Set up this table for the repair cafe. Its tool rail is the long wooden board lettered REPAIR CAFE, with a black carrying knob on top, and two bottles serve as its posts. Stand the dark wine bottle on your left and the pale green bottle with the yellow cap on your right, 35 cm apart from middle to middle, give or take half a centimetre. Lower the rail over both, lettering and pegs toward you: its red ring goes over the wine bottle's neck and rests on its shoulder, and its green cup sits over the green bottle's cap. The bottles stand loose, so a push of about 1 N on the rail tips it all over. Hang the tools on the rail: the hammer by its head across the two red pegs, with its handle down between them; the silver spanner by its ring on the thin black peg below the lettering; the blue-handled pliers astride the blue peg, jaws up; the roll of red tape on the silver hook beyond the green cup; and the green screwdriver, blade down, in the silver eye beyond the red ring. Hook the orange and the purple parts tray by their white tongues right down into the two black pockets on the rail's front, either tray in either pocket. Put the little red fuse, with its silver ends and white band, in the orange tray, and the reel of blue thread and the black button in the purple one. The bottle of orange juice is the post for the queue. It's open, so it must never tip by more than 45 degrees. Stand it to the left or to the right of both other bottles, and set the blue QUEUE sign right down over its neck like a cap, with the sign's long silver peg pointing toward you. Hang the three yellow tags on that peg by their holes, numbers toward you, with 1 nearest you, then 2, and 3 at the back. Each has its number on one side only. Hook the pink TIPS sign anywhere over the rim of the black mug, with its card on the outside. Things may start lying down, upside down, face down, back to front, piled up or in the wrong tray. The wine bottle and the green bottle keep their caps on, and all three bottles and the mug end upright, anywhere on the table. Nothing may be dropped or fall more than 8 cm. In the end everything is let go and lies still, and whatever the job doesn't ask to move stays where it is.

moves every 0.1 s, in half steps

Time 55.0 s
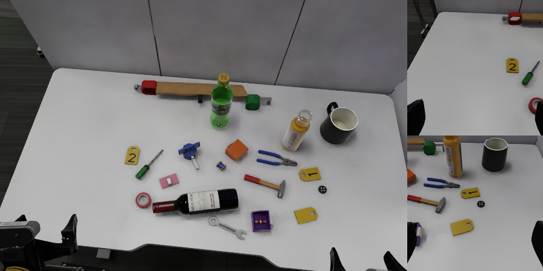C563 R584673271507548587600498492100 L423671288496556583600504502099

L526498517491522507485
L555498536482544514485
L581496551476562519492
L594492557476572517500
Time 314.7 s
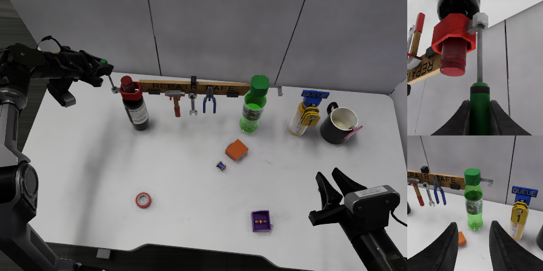C563 R564647304474528592597504526026 L444663382555566552431501572017

L500506500
hold
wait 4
L500504500
L500512500
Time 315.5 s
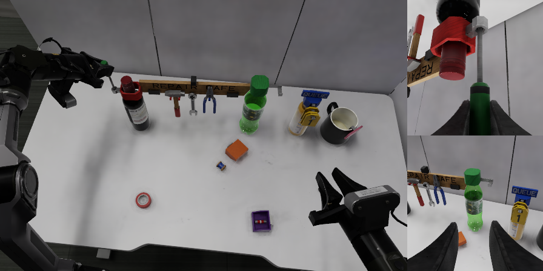C563 R564647304474528592597504526026 L444664382555566552431501572017

L500526500
L500536500
L500540502
L500540502
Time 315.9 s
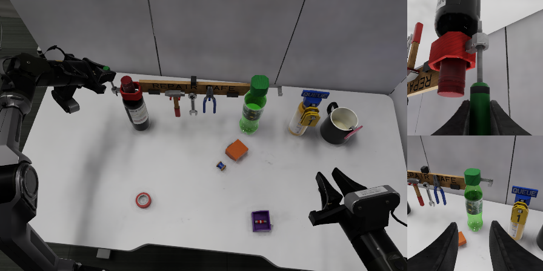C563 R564647304474528592597504526026 L444669382555566552431501572017

L500542502
L498546502
L498536502
L500526502
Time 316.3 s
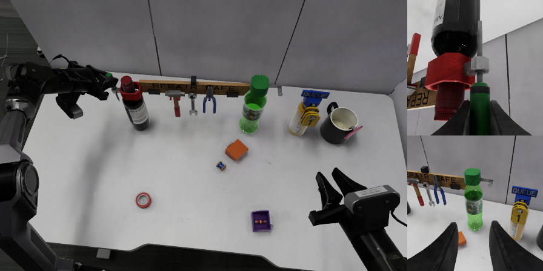C563 R564647304474528592597504526026 L444676382555566552431501572017

L500518502
L500516502
L500512500
L500508500
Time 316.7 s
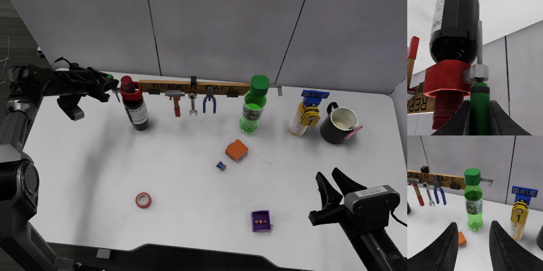C563 R564647304474528592597504526026 L444677382555565552431500572017

L500504500500500500516
L500504500500500500516
L500504500500500500511
hold
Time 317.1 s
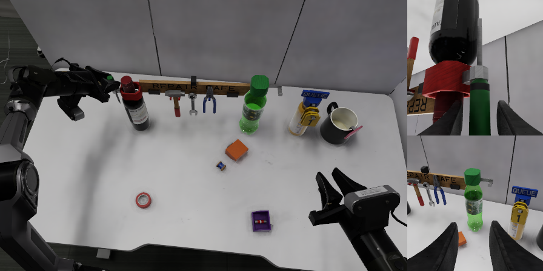C563 R564647304474528592597504526026 L444678382555565552431500572030

hold
hold
L488486485
L475470473
L461452460
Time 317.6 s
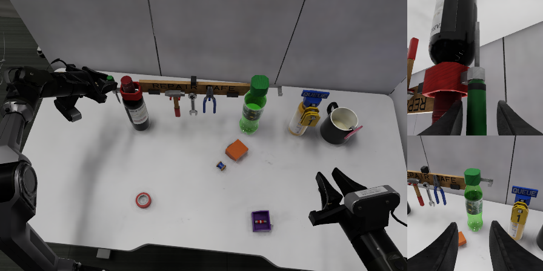C563 R564647304474528592597504526026 L441676380554565553430500571030

L454438449
L469456459
L487476473
L498492486
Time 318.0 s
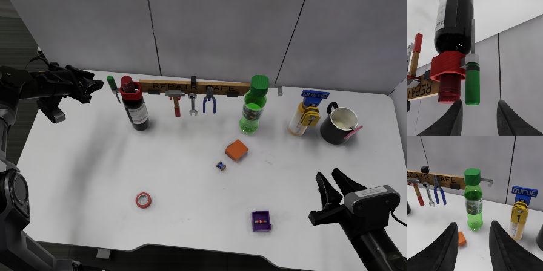C563 R564647304474528592597504526026 L435670376554564554429500571030

L503496490
L503496492
L503496492
L501496492
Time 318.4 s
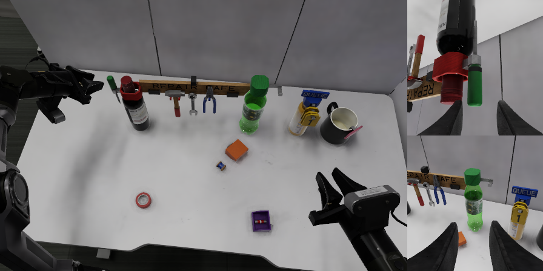C563 R564647304474528592597504526026 L436669376554565553430500571030

L502496496
hold
hold
hold
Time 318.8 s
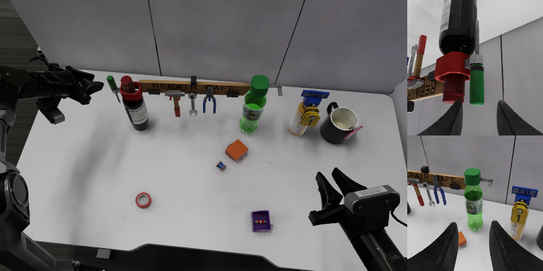C563 R564647304474528592597504526026 L436669375554565553430500572030

L497500476497510506500
L494502452497518512500
L504524435496530521537
L512548432495538525537
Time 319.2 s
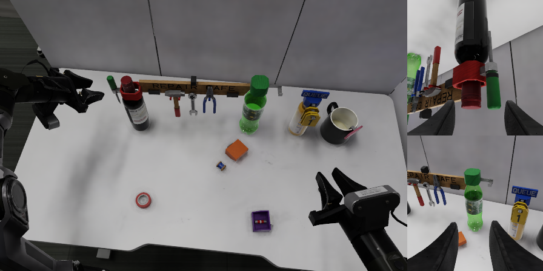C563 R564647304474528592597504526026 L436670368555570546438498578053

L520566433495542525523
L524574435495544523506
L530574434494546521500
L532572434496548521500
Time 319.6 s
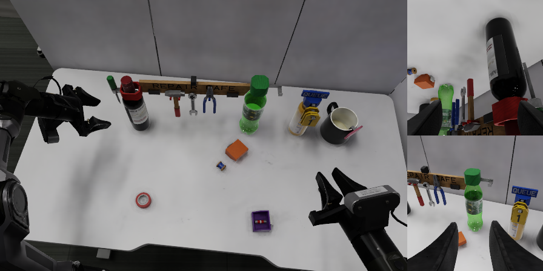C563 R564647304474528592597504526026 L439681358555577532455495589068

L532572432496548519500
L530572430496550517500
L528570430496550515500
L528570428498550514500
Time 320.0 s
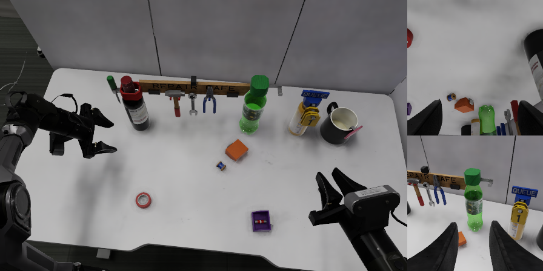C563 R564647304474528592597504526026 L444692346554583515481495598068

L527570426497550512500
L525570424497550510500
L523568427499550508500
L525570424499550506500
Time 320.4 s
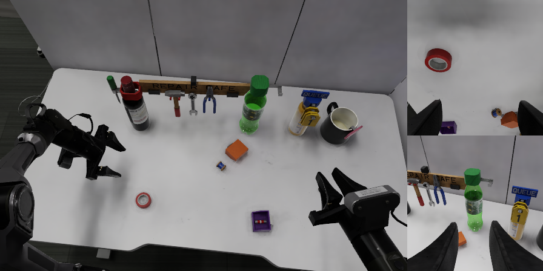C563 R564647304474528592597504526026 L449703331551586495511498599068

L527574424498550504500
L527580426498548504500
L527574442498536502500
L525568459498524502500
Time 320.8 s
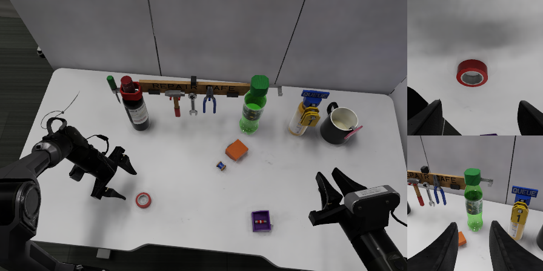C563 R564647304474528592597504526026 L453714319547586482534500594068

L516546480500514502500
L509526493
L506514499
L506510499
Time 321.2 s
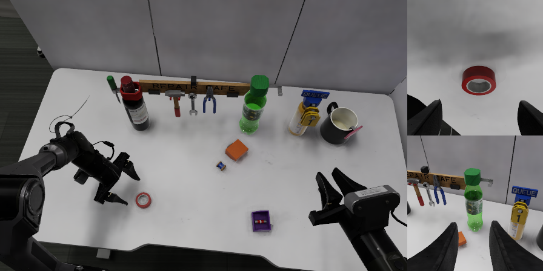C563 R564647304474528592597504526026 L454717317546587481538500592068

L506510497
L506510497
L504508498
L502504500
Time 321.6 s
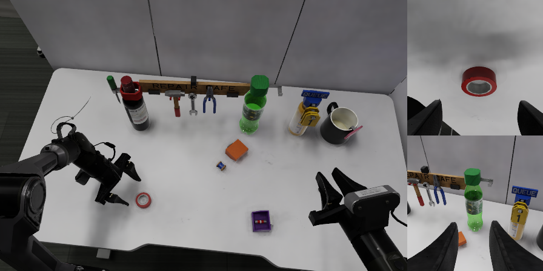C563 R564647304474528592597504526026 L455718317546587481539500592068

hold
hold
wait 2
L512520497
L521540491
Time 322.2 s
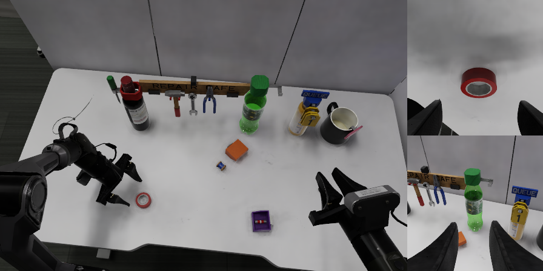C563 R564647304474528592597504526026 L456720316546587480539500592068

L527550489
L527550491
L521540493
L518532496
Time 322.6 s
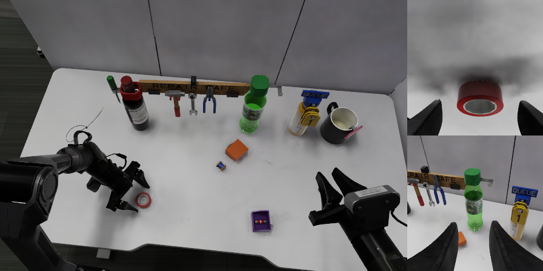C563 R564647304474528592597504526026 L460728315546587480539501592068

L514524496
L512520497
L506512497
L502506498
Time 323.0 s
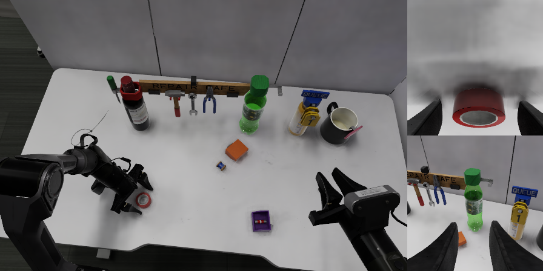C563 R564647304474528592597504526026 L462731314546587481539500592068

hold
hold
L500502498500498498464
L500500498500498498464
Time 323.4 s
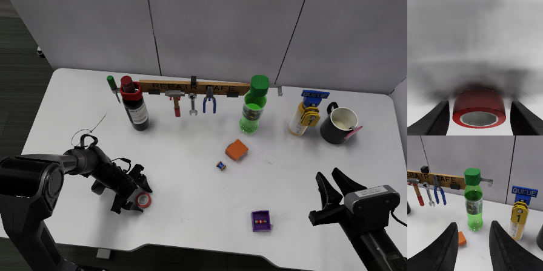C563 R564647304474528592597504526026 L462731314546587481539500592055

L500500500500500500478
L498500500500500500490
L498500502500498500490
L498500502500500500490
L498480500
L498458500
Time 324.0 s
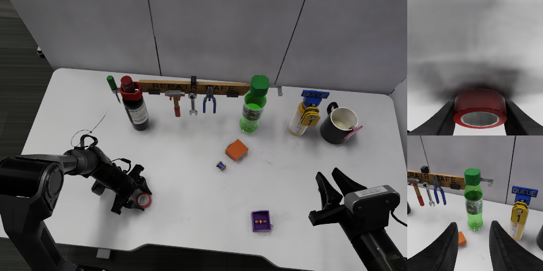C563 R564647304474528592597504526026 L462731314546587481538500592043

L498436500
L500424500
L500444502
L500466502
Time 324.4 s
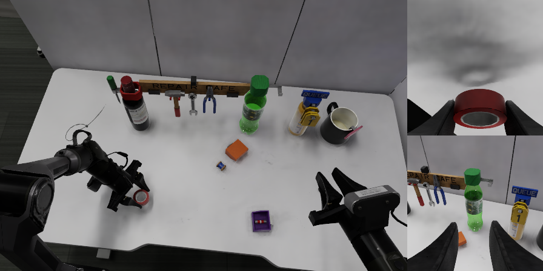C563 R564647304474528592597504526026 L462722313546586480539500592043

L500484502
L500488504
L501488506
L501488506
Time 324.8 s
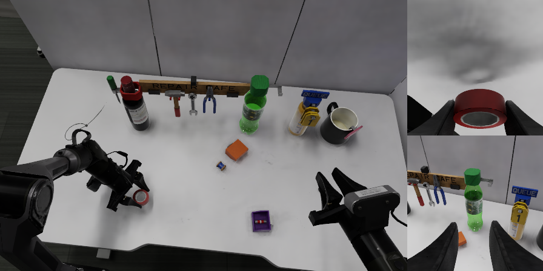C563 R564647304474528592597504526026 L462721313546586480539501592043

L500490504
L500494502
hold
hold
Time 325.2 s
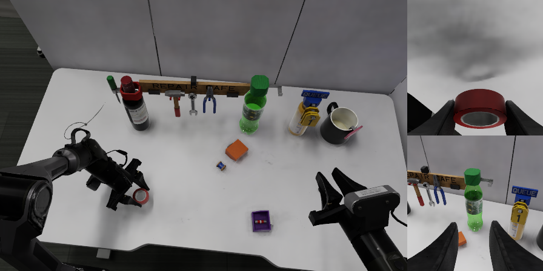C563 R564647304474528592597504526026 L462720314546586480539500592043

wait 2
L508472503514496496490
L517442504529494492490
L533426504539492491490
L545426505543490489490
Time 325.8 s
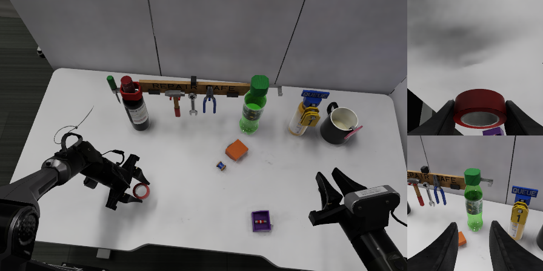C563 R564647304474528592597504526026 L465710315550587496536483592043

L558432509545490489490
L562436513547488488490
L568440516547488488490
L571444520547486488490
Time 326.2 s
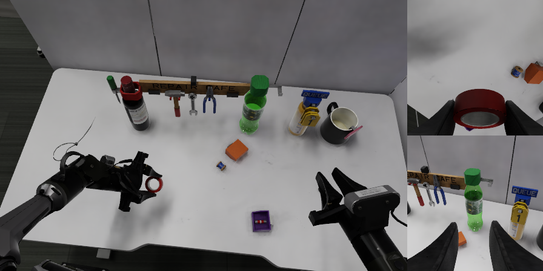C563 R564647304474528592597504526026 L475699316555581521532457585043

L573446523547486488490
L576448525547484488490
L576450529547484488490
L579452533549484488490
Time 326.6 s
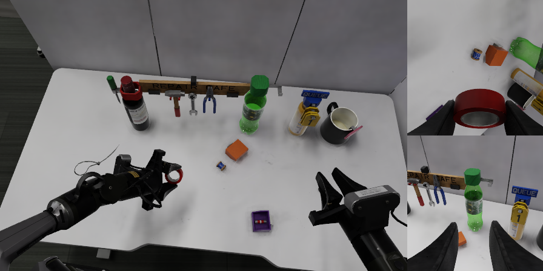C563 R564647304474528592597504526026 L489690320558569544523435572043

L583454536549486488490
L585458538549486488490
L592458543551486488490
L596456547551486486490
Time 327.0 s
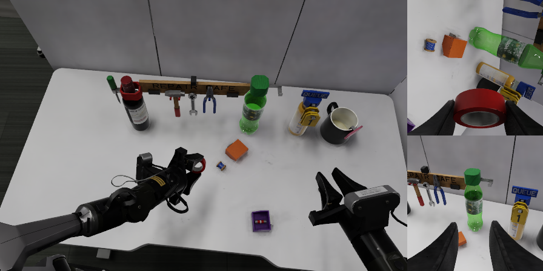C563 R564647304474528592597504526026 L504684325558551563514417554043

L603458550553488488490
L605460552553488488490
L611462555555488487490
L616464558555488487490
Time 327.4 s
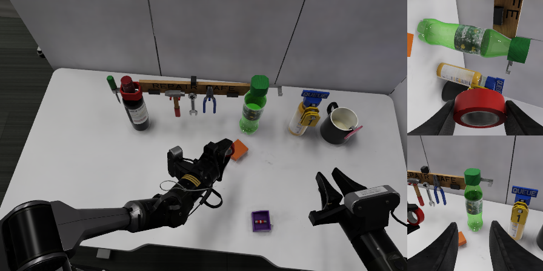C563 R564647304474528592597504526026 L522679334557528577506405530043

L619468564553490490490
L617474568551490490490
L614480577541492493490
L609486582532494496490
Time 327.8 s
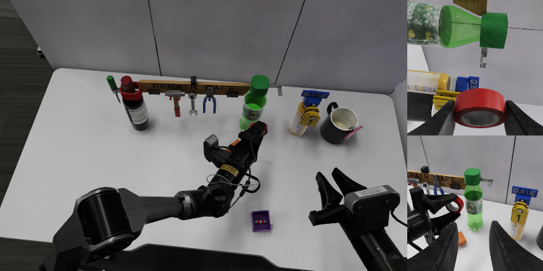C563 R564647304474528592597504526026 L543677346554506584499400508043

L591492590520496502490
L574498598513496505490
L547504589507498505490
L527508575505498505490
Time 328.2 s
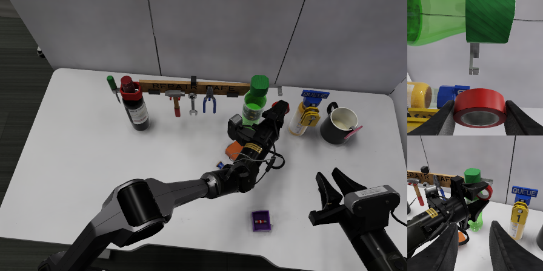C563 R564647304474528592597504526026 L555676361554501584498400502043

L510510545
L503508522
L501506506
L502504500
